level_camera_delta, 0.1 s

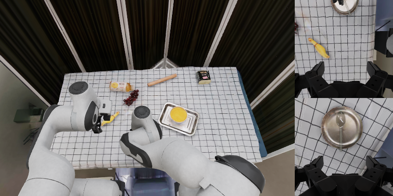R -67 1012 283, -10 99 -6, 42 -1 -91, 85. L -251 865 321, 1 100 -4, -1 -4 -100, 85. Camera 1152, -1 88 47, 100 2 0

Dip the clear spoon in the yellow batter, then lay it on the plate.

R506499497502500500501
